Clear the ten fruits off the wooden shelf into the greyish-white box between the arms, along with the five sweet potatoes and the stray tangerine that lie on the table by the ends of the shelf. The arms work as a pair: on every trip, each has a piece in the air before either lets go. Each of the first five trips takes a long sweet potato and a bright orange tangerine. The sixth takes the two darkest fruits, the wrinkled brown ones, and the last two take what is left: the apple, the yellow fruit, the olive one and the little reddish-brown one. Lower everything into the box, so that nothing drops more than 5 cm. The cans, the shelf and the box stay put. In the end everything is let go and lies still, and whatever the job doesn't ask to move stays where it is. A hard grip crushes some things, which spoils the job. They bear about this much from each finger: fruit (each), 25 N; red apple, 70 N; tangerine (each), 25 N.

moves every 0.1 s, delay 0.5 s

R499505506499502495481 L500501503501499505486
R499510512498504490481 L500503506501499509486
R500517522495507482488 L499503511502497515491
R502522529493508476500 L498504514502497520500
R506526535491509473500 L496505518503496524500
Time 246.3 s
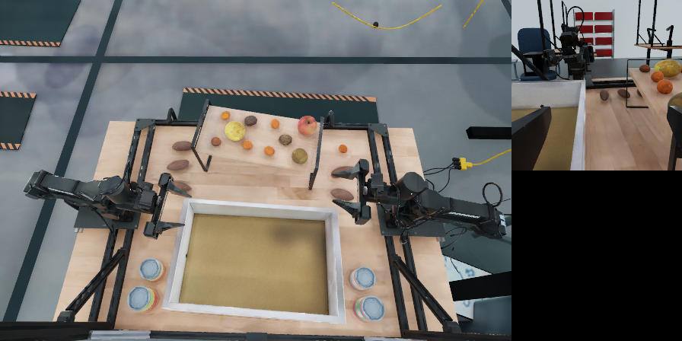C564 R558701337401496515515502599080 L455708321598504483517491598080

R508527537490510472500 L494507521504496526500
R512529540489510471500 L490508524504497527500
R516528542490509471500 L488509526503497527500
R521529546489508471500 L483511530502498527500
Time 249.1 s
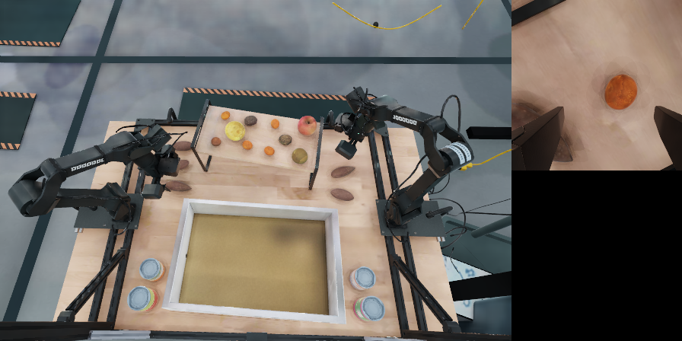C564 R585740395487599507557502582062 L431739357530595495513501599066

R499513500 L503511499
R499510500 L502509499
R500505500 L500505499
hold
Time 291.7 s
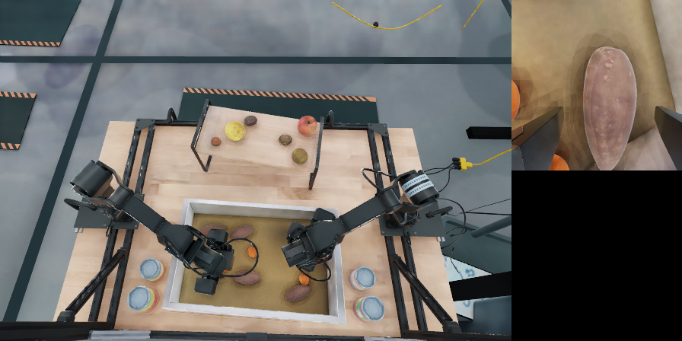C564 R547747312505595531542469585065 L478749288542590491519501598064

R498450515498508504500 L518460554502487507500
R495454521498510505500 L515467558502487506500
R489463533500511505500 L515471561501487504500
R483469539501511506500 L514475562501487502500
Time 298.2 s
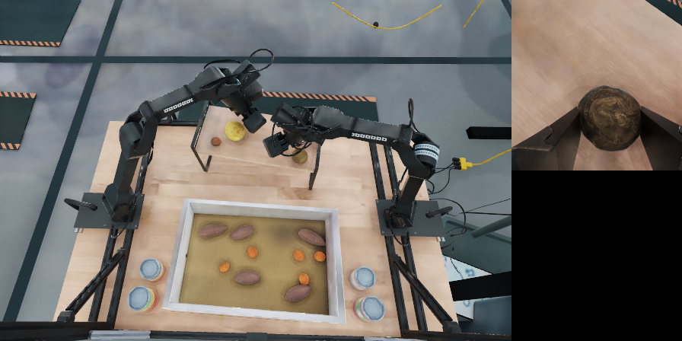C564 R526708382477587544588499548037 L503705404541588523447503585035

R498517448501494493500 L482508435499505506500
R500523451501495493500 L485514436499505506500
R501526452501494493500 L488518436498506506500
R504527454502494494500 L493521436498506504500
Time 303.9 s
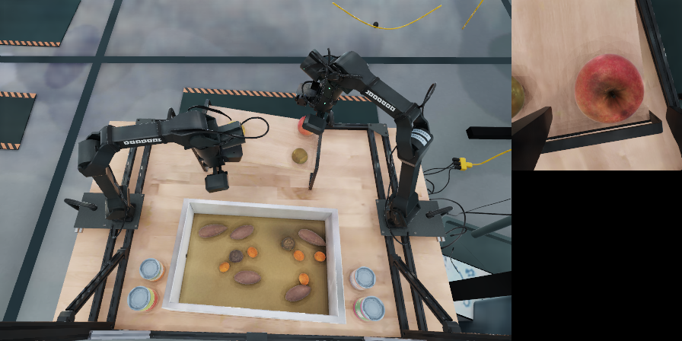C564 R547700395483598508536498593078 L477709353515599506486496599057

R501512504499500499500 L493493524499503499500
R498518503 L488489543498505496500
R496520502 L484487555498506494500
R496519502 L483494557499506493500
R497516501 L485502550500505492500
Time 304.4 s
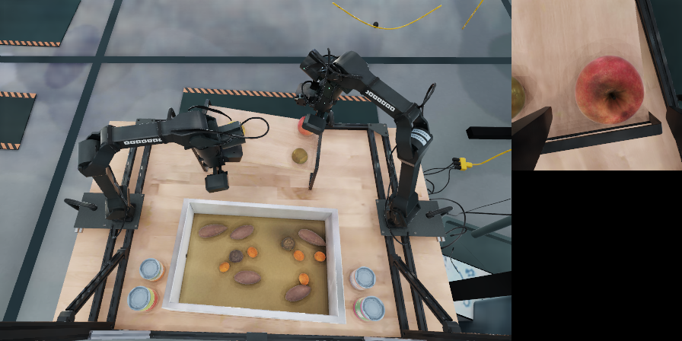C564 R547700395483598508536498593078 L476709354515599506486496599057

R498513500 L493514531500502495500
R498511501 L500521516500501497500
R498508501 L505521504
R499506501 L505519502
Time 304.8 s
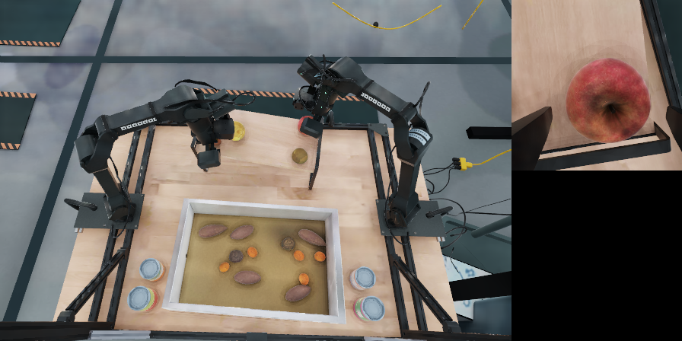C564 R547707397484598507536499593078 L471706372521598502492499600057

R499506500 L504513500
R500504500 L502510500
L501505500
hold
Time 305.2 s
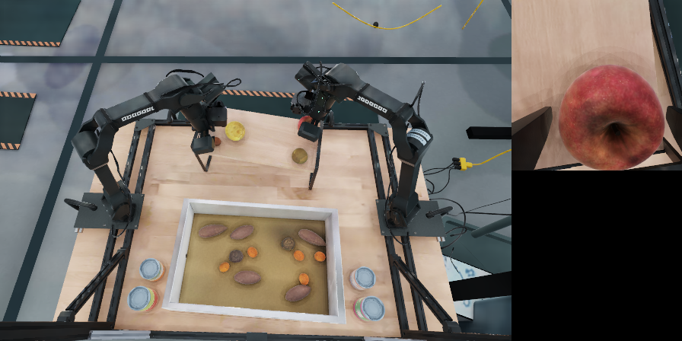C564 R546712397484598507536499593078 L469712383527596501495500600057

hold
hold
hold
hold
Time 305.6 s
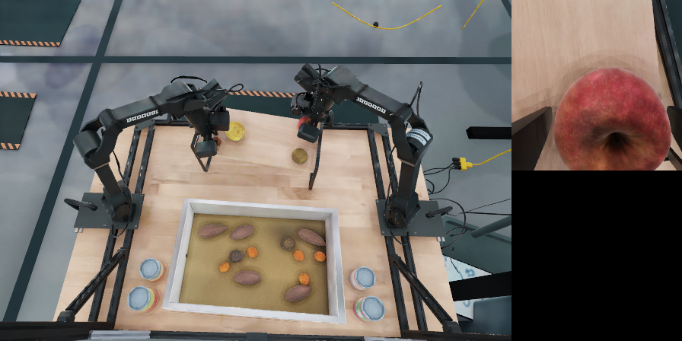C564 R546714397484598507536499593078 L471716383527596501496500600057

R499500500499500500494 L500500500500500500494
R500500500499500500494 L500500500500500500494
R500500500500500500488 L500500500500500500488
R500501500500500500488 L500500500500500500488
R500500500500500500488 L500500500500500500488
R500499500500500500488 L500500500500500500488
R499500500500500500488 L500500500500500500488
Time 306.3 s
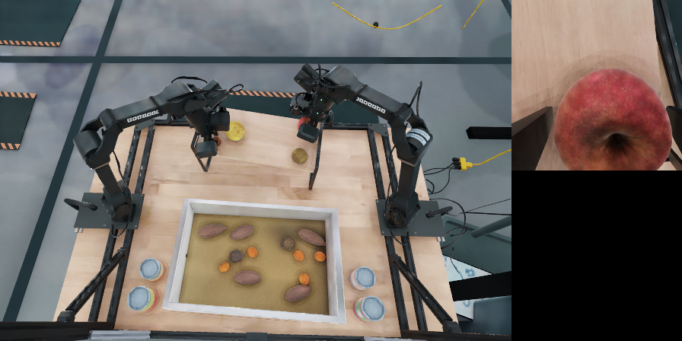C564 R545714397484598507536500593074 L471716383527596501496500600052

R500500500500500500488 L500500500500500500488
R500500500500500500488 L500500500500500500488
R500500500500500500488 L500500500500500500488
R500500500500500500494 L500500500500500500488
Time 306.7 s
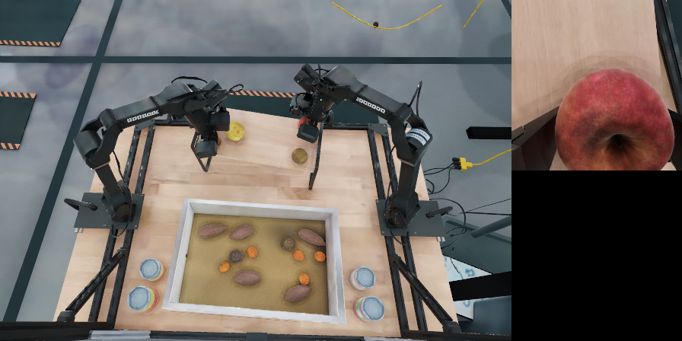C564 R546714397484598507536499593060 L471716383527596501496500600038

R500500500500500500494 L501500500500500500494
R500500500500500500494 L500500500500500500494
R498489496500500500504 L500492498500501501494
R497478494 L498485495499501501504
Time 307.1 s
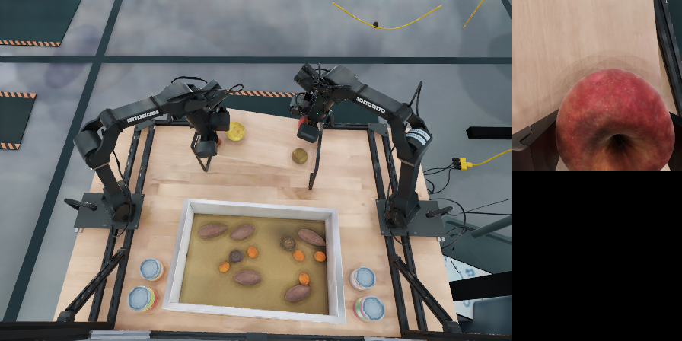C564 R546714397484598507536499593055 L471716383527596501495500600027

R489468477501497501500 L499484483498502502500
R483466462501495502500 L498489472497503504500
R477470448501494502500 L499497458498505506500
R477477441500494501500 L496505450498506507500
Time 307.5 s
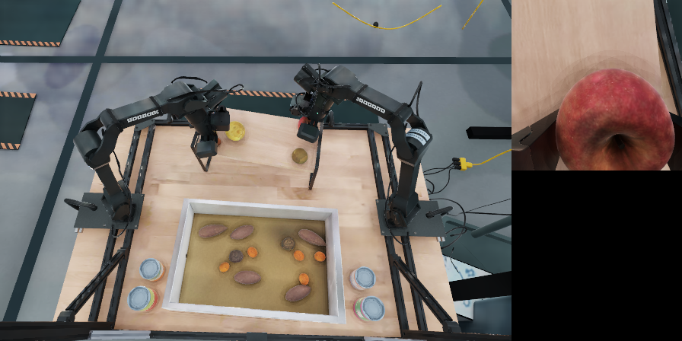C564 R545713397484598507536499593055 L471716383527596501495500600027

R481489435500494498500 L496510444498508505500
R484498433500495496500 L495511444499508503500
R489509433501496493500 L498512443500509500500
R492515433501497492500 L501512443501509497500
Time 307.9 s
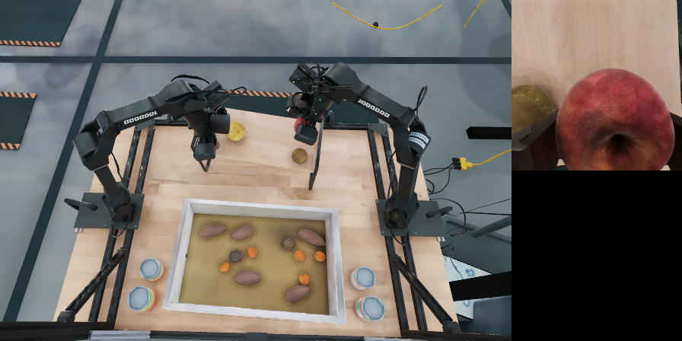C564 R538700383481598507530499595055 L470711373522598497500503600027

R496520434502496492500 L506513444500509496500
R498522435503496492500 L509513444500508496500
R499526436503496494500 L511515445500508497500
R499528436503495496500 L511515444499508497500
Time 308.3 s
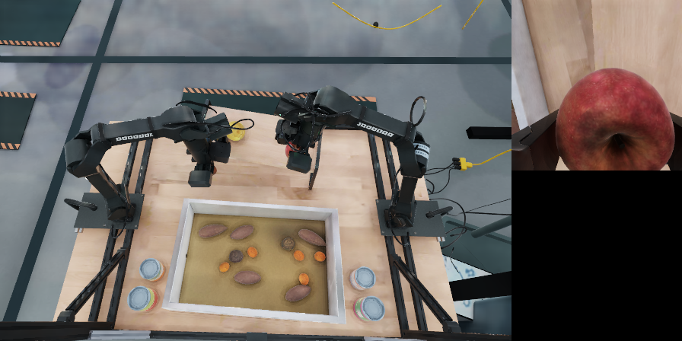C564 R531698360485599506523497597055 L468715352516598493510505599027

R498533439501496499500 L508520446499508497500
R496536441500496501500 L505523447499508497500
R494541445498498504500 L502531454500509497500
R491543447496498506500 L500537460500510498500
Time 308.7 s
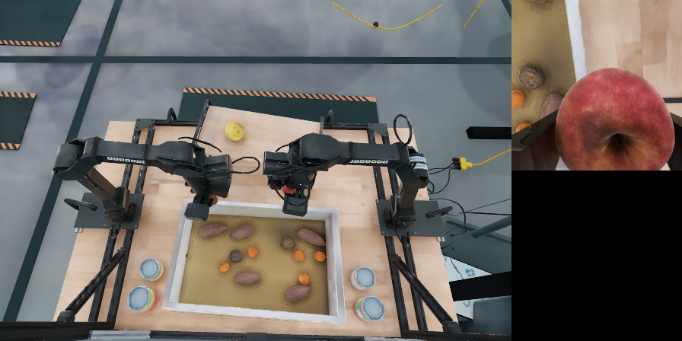C564 R530707330496599510516491598055 L471721327520598492523503597027

R491545453495499507500 L499538474501509498500
R491545458494499507500 L498535483501508499500
R494538471495500505500 L499528493501505499500
R495530481496500504500 L499522496501503499500
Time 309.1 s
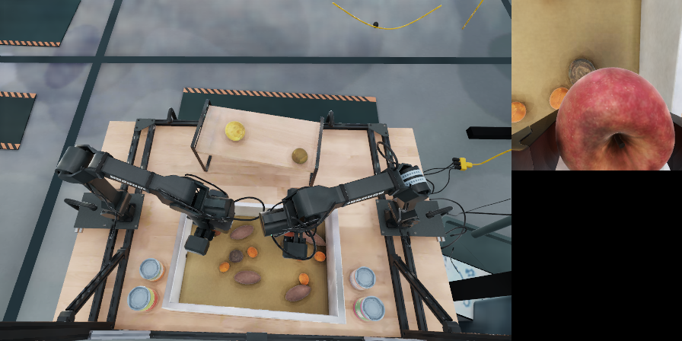C564 R528722306495599511510490599055 L473730306523597488535503594027

R497521489498501503500 L500516498
R498517494 L500513499
R499512497 L501509499
R499509499 L500508499
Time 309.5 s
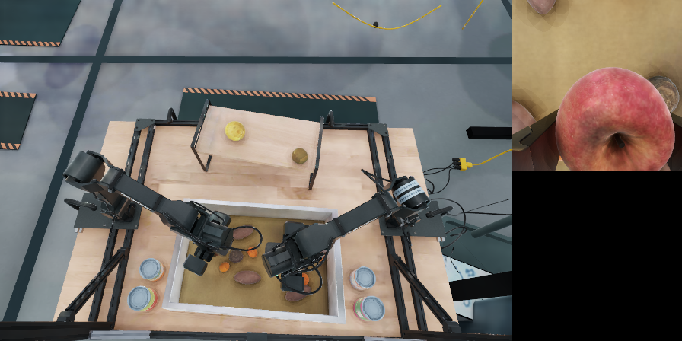C564 R525740290485599504510497599055 L472744298523596487545501590027

R500505500 L500504500
hold
hold
hold
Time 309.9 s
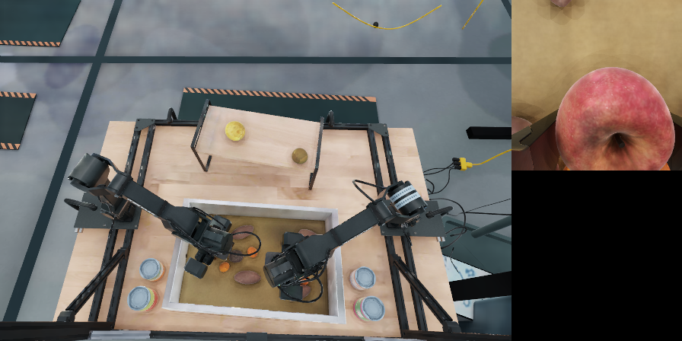C564 R525747287483599503511499599055 L472750298524596487545501589027

hold
hold
hold
R499499500499500500523 L500499500500501500540
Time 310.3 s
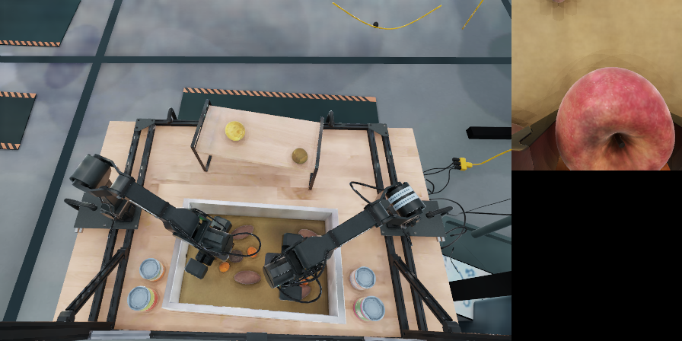C564 R525748287483599503511499599055 L472751298524596487545501589027

R499498499499499500523 L500499500500500500540
R500490499499499500516 L500488500500500501540
R501481500 L500478500500500502523
R502466504500499496500 L503460506500499505511
R503456508500498493500 L504449513501498510500
R503451521500499491500 L511445528501497510500
R504454532501501489500 L512452541501497510500
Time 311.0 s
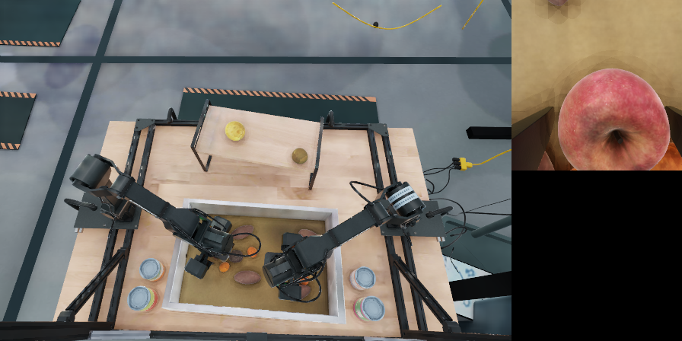C564 R524747287483599502510500599077 L472749298524596487546500589069

R504462545501503491500 L513462554501496506500
R504470552501504494500 L511469558500496504500
R504478556501505496500 L508475562500497501500
R506480557501506497500 L506477564500497500500
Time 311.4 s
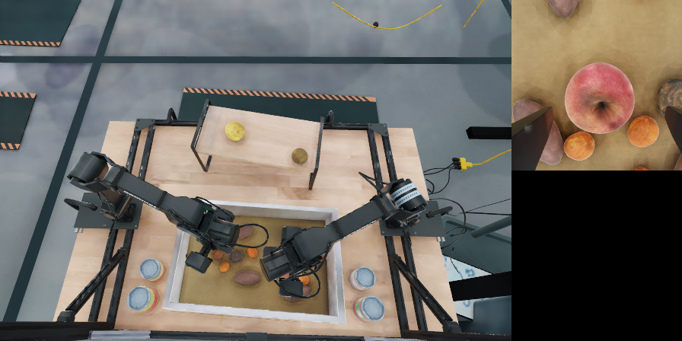C564 R525731290491600501509499600077 L474731303513599489543504590079

R508482557501506499500 L504477565501498498500
R509482557501506501500 L502477564501498497500
R511481557501505503500 L502476563501499494500
R513479556501505504500 L502475563501500493500
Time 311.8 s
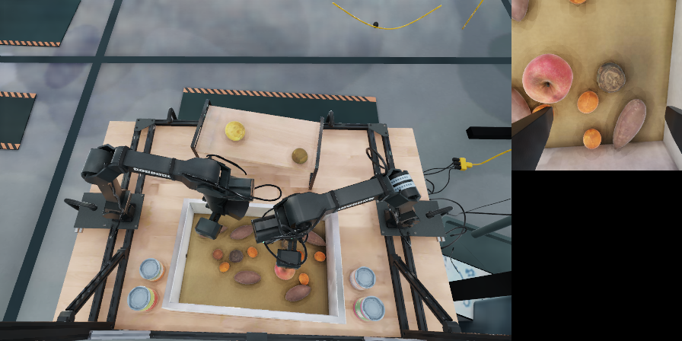C564 R526717311500600503515497599077 L479718326508599490537507593079

R514479556501504507500 L503475563501501491500
R514479555501504508500 L504476564502501489500
R514486551501504508500 L503487561500501489500
R513494548501504507500 L502496559499500490500
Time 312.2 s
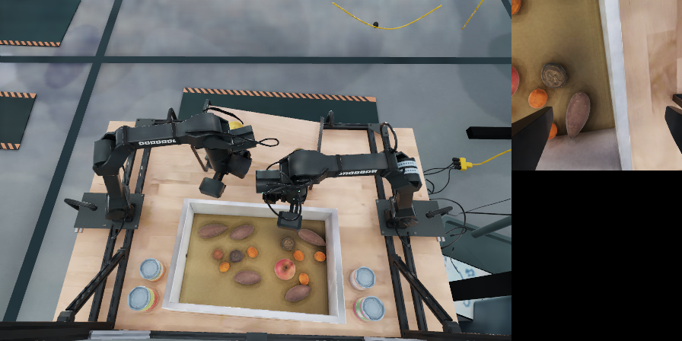C564 R529711330500600503522497597077 L481710349512599491535504594079

R509501535501503505500 L501506543498500493500
R507505524500503503500 L500508529498500495500
R504504511 L500506512
R501502503 L500502504
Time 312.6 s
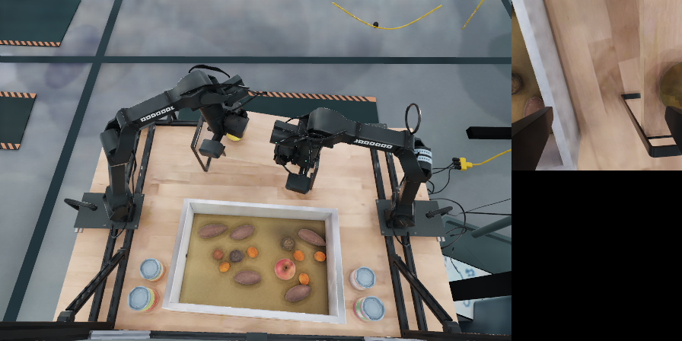C564 R535702356490599505529498596077 L483700378527596492536498593079

hold
hold
hold
hold
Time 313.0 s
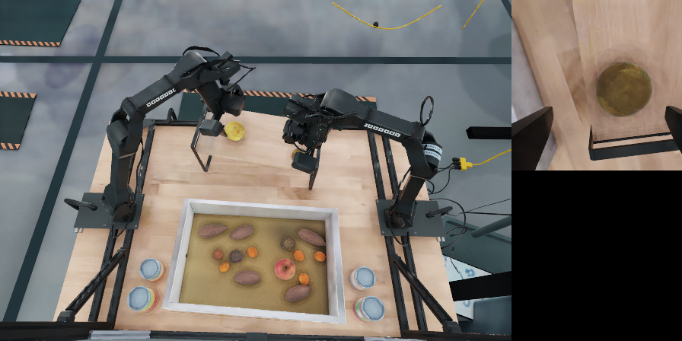C564 R539702367485599506534500594077 L483703391534594489535498594079

R501507505 L501507504499500501500
R503514512500501501500 L502514509498499501500
R501521510 L505521506
R497524505 L508525501
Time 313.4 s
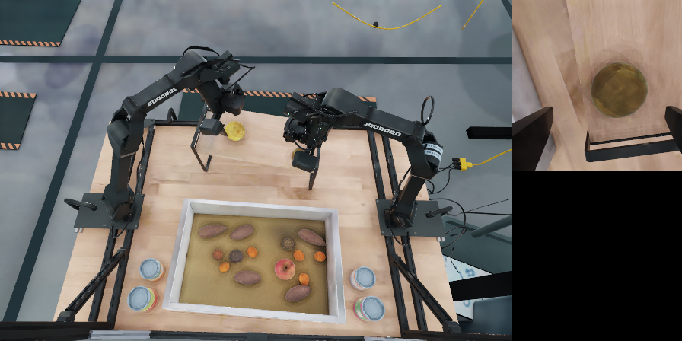C564 R538702366485599506534499594077 L483703391534594489536498593079

R496521501 L508522497
R496517501 L506516498
R498512501 L504510499
R498509500 L503508499
R499504500 L502505499
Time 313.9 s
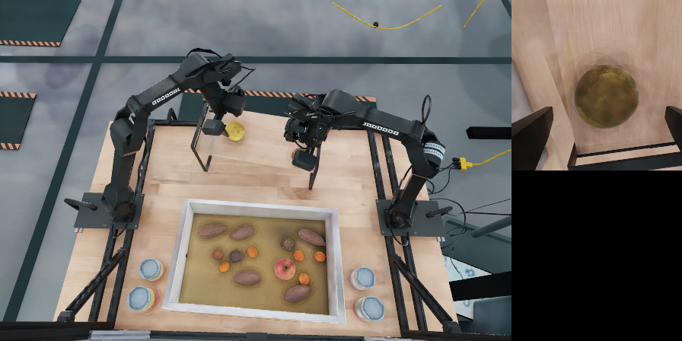C564 R539710370484599506534500594077 L485710392533594488535500594079

L500502500
hold
hold
hold
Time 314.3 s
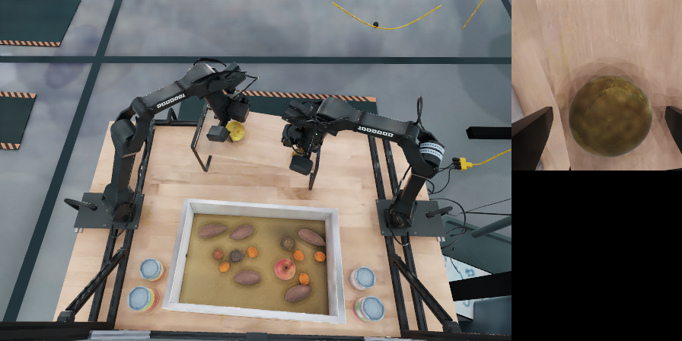C564 R538715370484599506534500594077 L487715392533594488535500594079

hold
R500500500500500500494 L500500500500500500494
R500500500500500500494 L501499500500500500494
R500500500500500500488 L500500500500500500488
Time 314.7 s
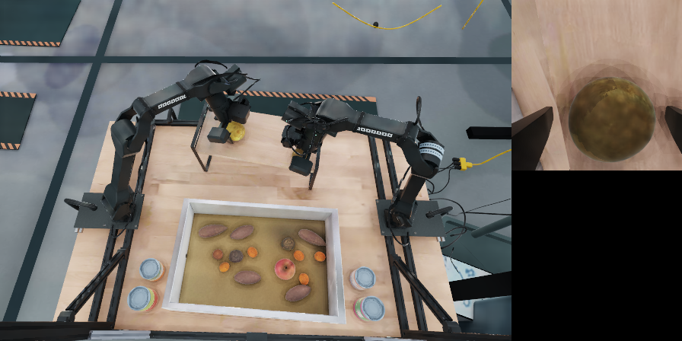C564 R538716370484599506534500594077 L487716392533594488535500594079

R500500500500500500488 L500500500500500500488
R500500500500500500488 L500501500500500500488
R500500500500500500488 L500500500500500500488
R500500501501500500488 L500499500500500500488
R500500500500500500488 L501500500500500500488
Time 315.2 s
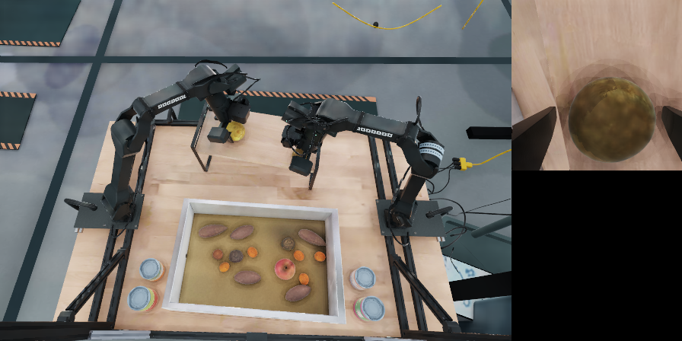C564 R538716370484599506534500594069 L487716392533594488535500594071

R500500500500500500488 L500500500500500500488
R499499500500500501488 L500500500500500500488
R500500500500500500488 L500501500500500500494
R500501500500500500494 L500500500500500500494
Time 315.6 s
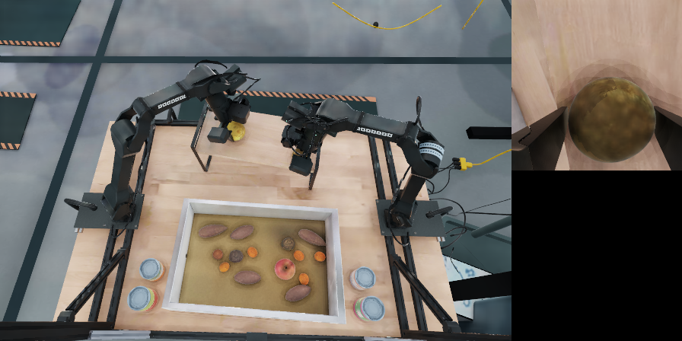C564 R538716370484599506534500594052 L487716392533594488535500594061

R500500500500500500494 L500500500500500500494
R500493498500500499494 L499491497500500501504
R498486496500500499504 L498481494
R494485487501500499500 L497479479499498504500
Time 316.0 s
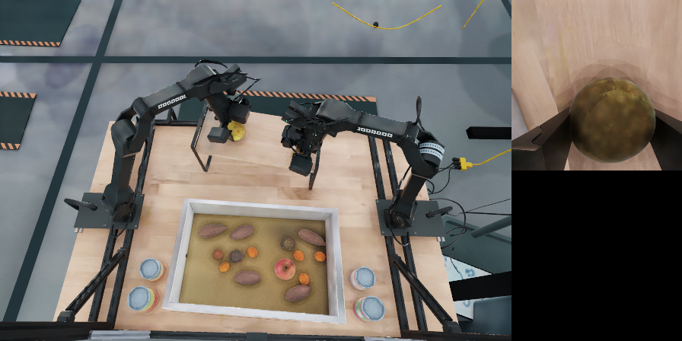C564 R538716370484598506534500594046 L487716392533594488535500594059

R491488479502500498500 L494483463497497509500
R488497467503499497500 L493490447497494512500
R485502460504499496500 L489496440498492513500
R484508454504500497500 L487501436500491511500
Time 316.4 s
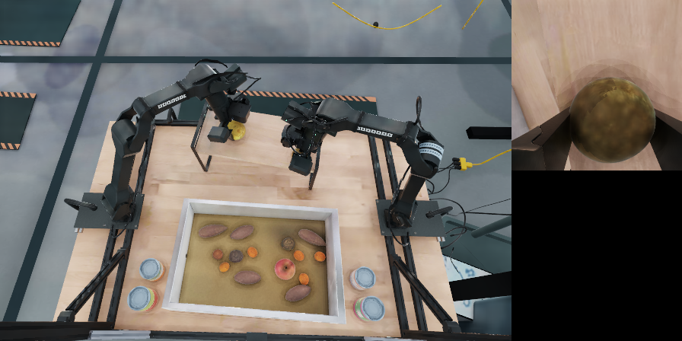C564 R537713369484599506534500594046 L487713391532594488535500594059

R484511453505500498500 L486501436502490508500
R487513451505500499500 L484502437504491506500
R489514451505500500500 L482504438506492505500
R490515450505501503500 L481509439507494502500
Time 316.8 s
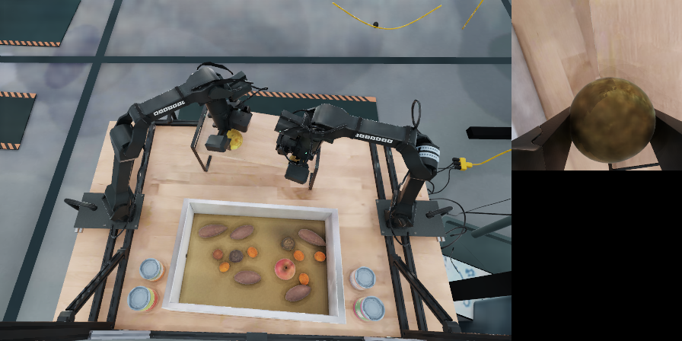C564 R532711357488599510532495595046 L484708372518597486527508596059

R491516451505502505500 L481512439508496500500
R489519452503502508500 L483519441507496497500
R488521454501502510500 L485524443506497496500
R484528459497501507500 L488532444502498495500
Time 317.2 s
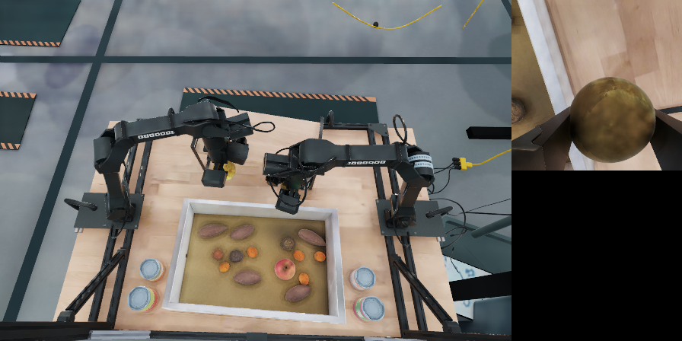C564 R527715340490598516532488594046 L478709349510599492516506598059

R482532463494501503500 L490535446500499495500
R483536470492499498500 L491539449498499495500
R486536475491498496500 L491541450497500495500
R489531482492498496500 L490541457496500497500
